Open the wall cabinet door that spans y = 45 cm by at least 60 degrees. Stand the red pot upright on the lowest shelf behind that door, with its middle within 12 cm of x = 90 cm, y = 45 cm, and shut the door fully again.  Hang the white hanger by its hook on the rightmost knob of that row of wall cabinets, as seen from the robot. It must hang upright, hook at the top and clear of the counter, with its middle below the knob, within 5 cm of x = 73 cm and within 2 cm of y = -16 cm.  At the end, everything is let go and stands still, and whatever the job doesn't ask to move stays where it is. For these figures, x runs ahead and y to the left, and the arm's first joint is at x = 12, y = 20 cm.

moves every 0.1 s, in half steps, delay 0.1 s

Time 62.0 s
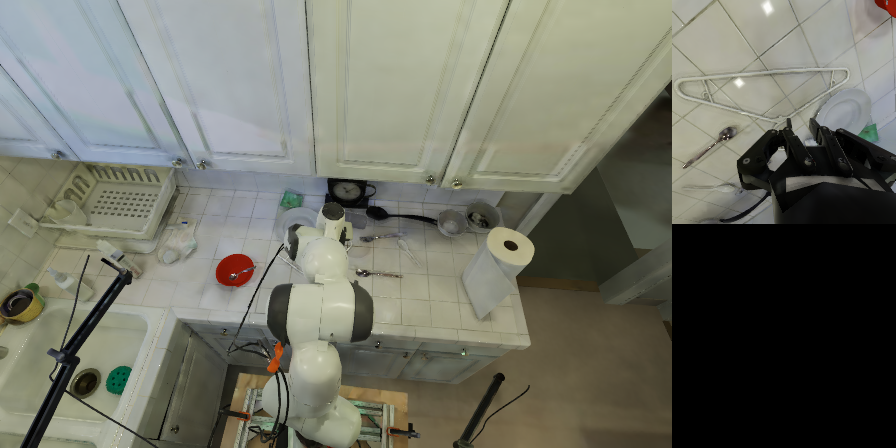C556 R488797422488598518425480563033e492668313

R557546542486506493500
R564546546484506492500
R554540545488504491500
R548532548488504491500
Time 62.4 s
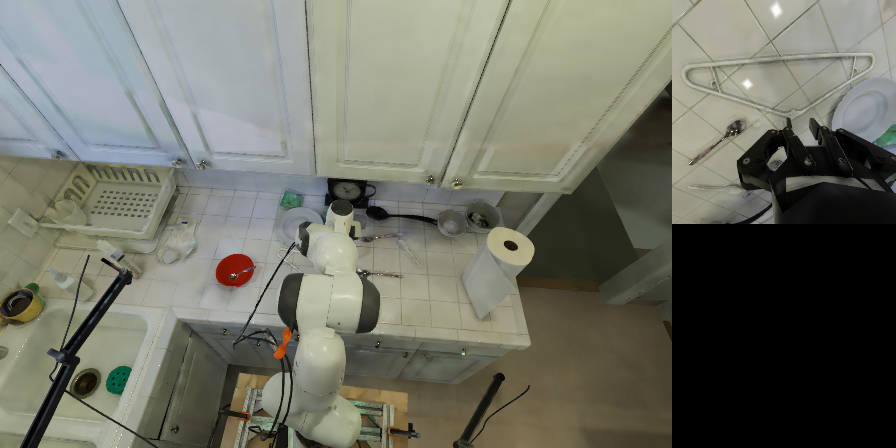C556 R497803424491599511426486565033e496673319

R542522546489504490500
R537514545489506490500
R535510543492506492500
R530510538492504492500
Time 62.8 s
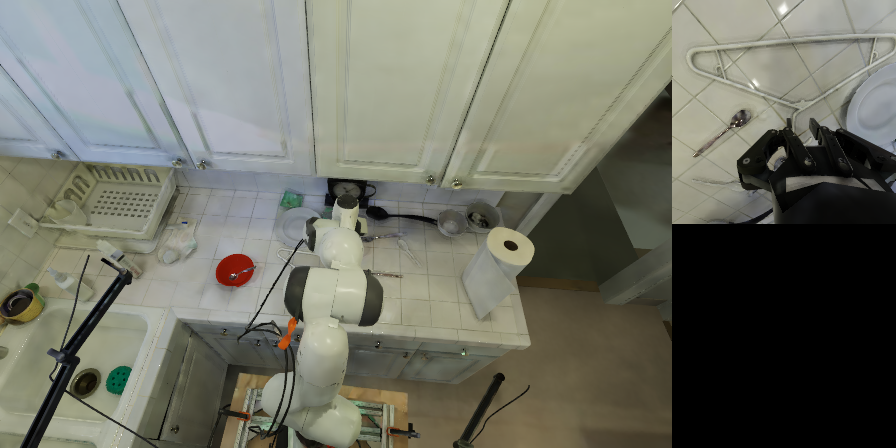C556 R504806427495600506426492567033e498676325

R525510535494504491500
R522510532494504491500
R520510530494504493500
R520508530494504493500
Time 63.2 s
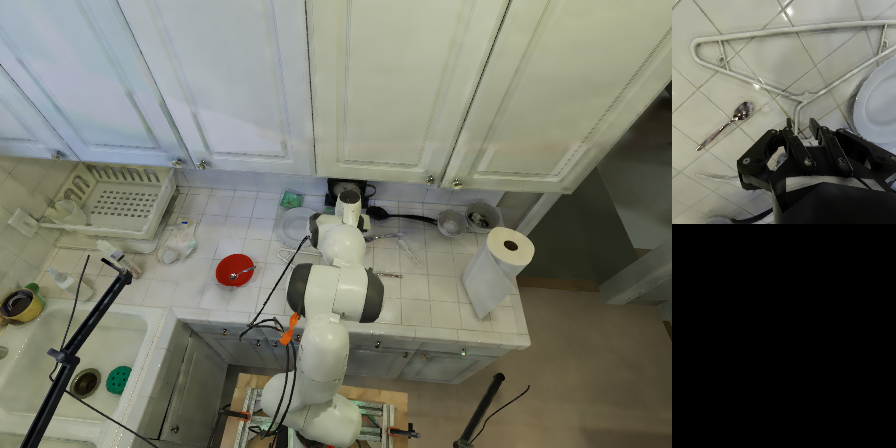C556 R507807429497600503426496567033e499679327

R521508530496504493500
R517508527496504493500
R512508524498504492500
R507506521499504494500
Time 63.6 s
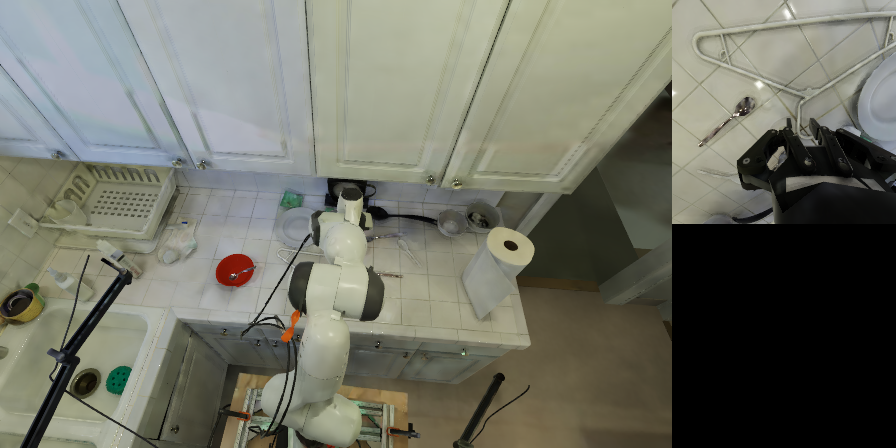C556 R510807430498600501426497567033e499680329

R505506519499504494500
R504504518499504494500
R504504518499502494500
R502504516
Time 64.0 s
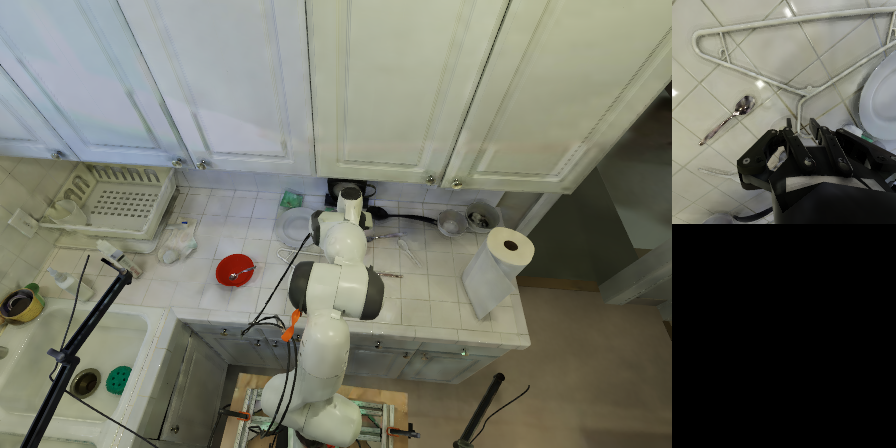C556 R510807431499600501427499568033e499681330

R501504512
R501504506
hold
hold
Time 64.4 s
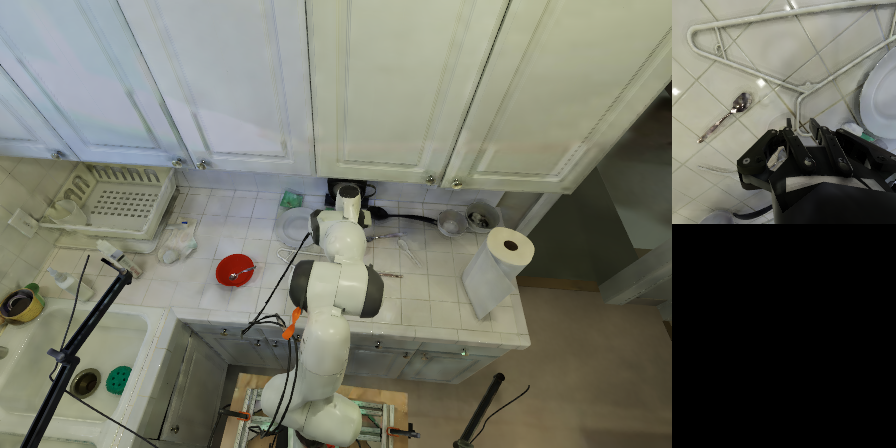C556 R510808433500600500427500568033e499682331

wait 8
R500518498
R498534500
R498544500
R497550505
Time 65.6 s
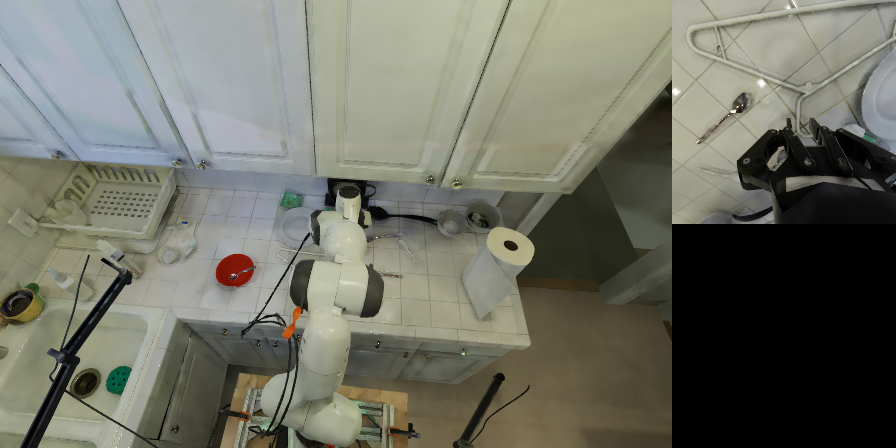C556 R510810433500600500427501568033e500683332

R498548509
R497542513
R497536513
R497526515
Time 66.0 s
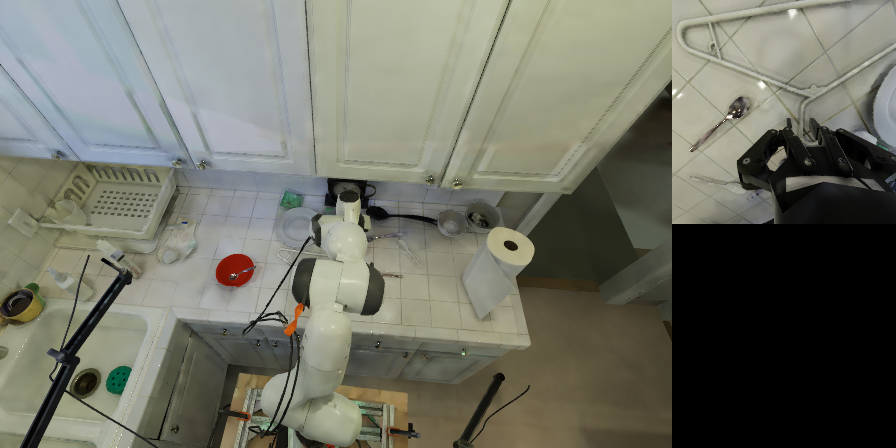C556 R510816432500600498427501568033e500685334

R497522515
R497522515
R497526515
R499526515
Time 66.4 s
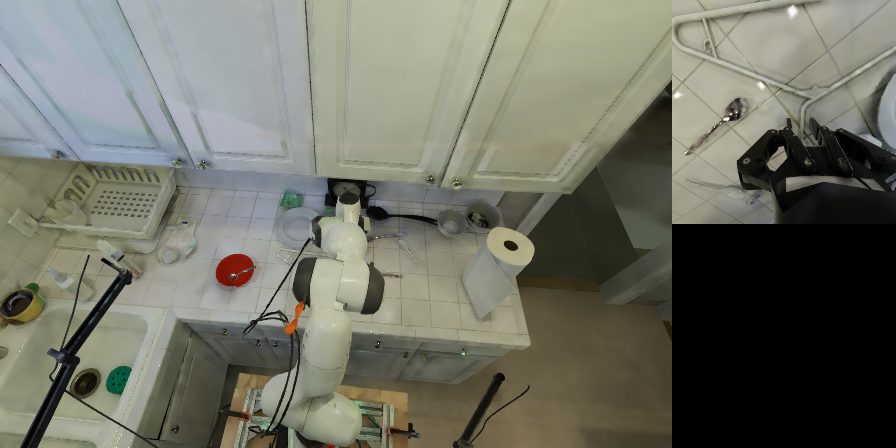C556 R510818432500600498427501568033e501686335

R499522515
R499516515
R500512516
R498510517
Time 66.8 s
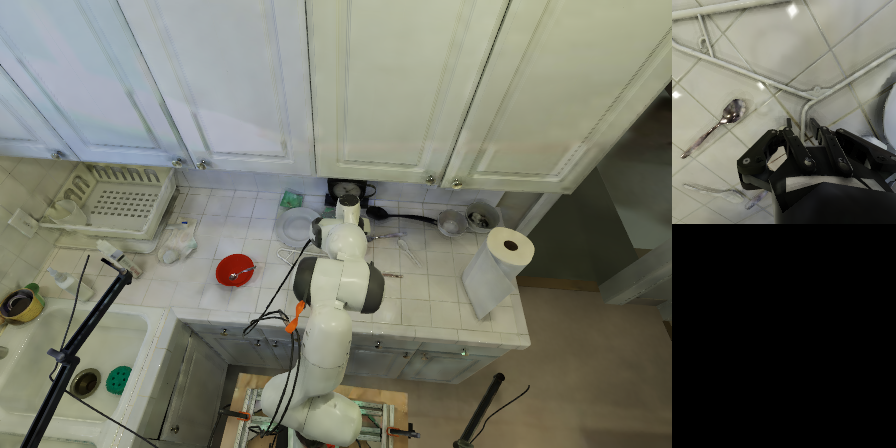C556 R510820432500600499427501568033e501687336

R499508513
R498508509
R501504504
hold
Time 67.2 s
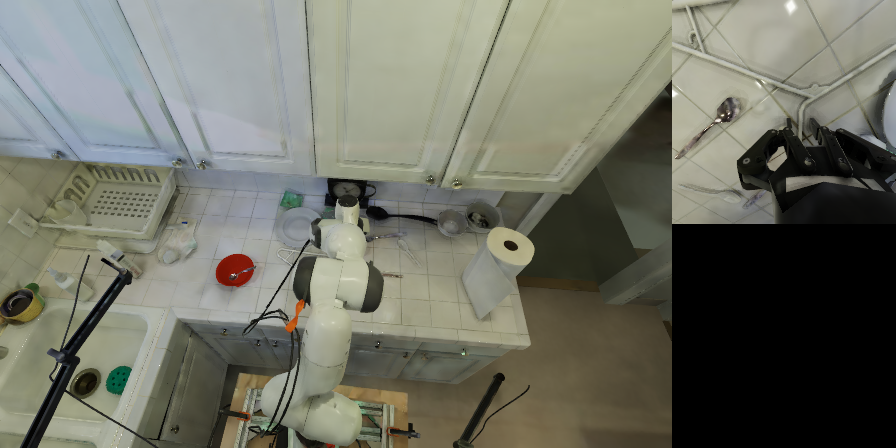C556 R510821433500600500427500568033e500688336

hold
hold
hold
hold
R500498498500502500468
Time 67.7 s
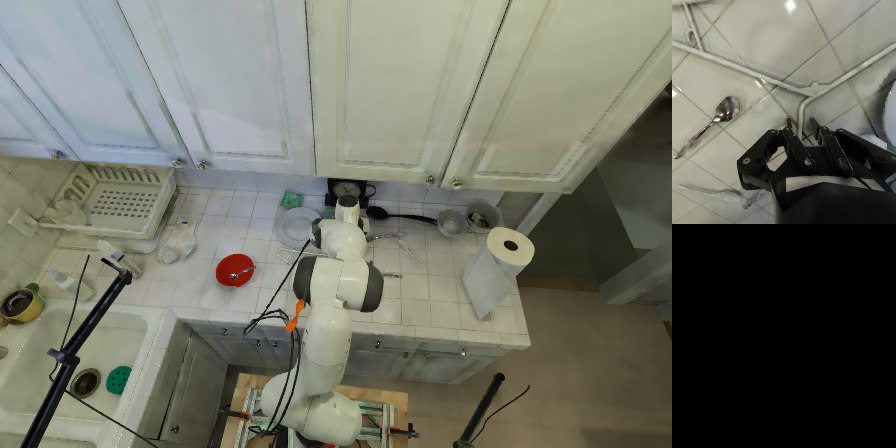C556 R510821434501600501427500568033e500688337

R500500498500502500468
R500500498500500500471
R500500498500500500481
R500500498500500500490
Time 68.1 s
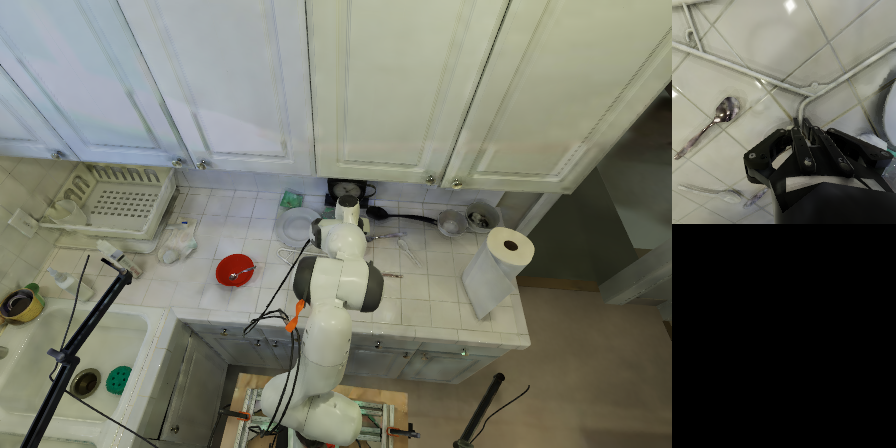C556 R510821434501600501427500569009e500688337

R500500498500500500493
R500500498500500500494
R500500498500500500494
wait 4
R498480492
R499462488502502500494
R498438476505502497494
R499420461511500493494
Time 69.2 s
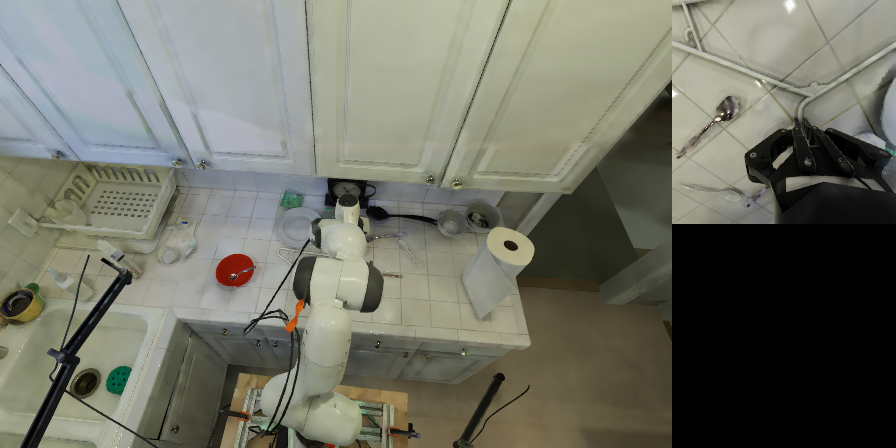C556 R510819434501600502427500569007e500686334

R499402443516500488494
R501394428519500483494
R511382417523500482494
R518374411527498483494
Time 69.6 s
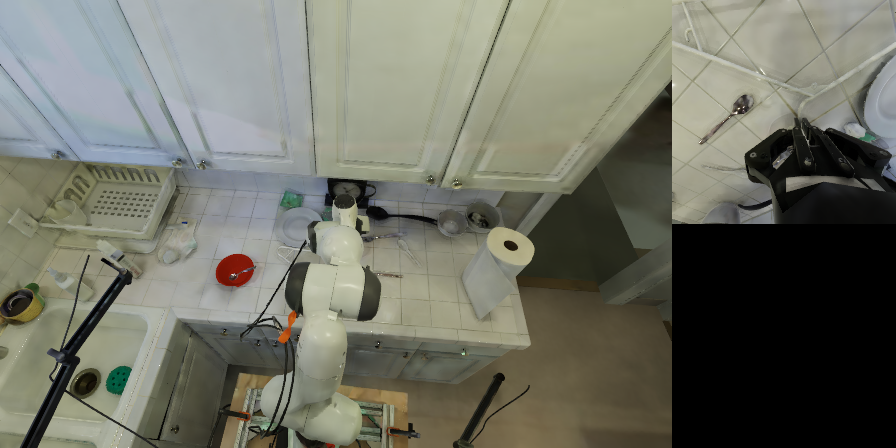C556 R511806429508599511427498568007e496676324

R545370421528494489494
R568368431527492494494
R586376447526488498494
R596386461523484501494
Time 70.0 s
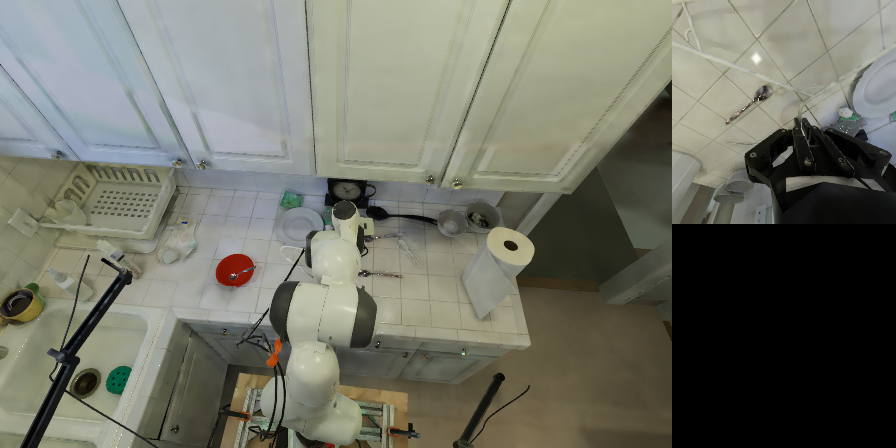C556 R517790423512596524426492567007e493667310

R594398472521482503494
R590408479521482503494
R584412482521482503494
R582412481523480503494
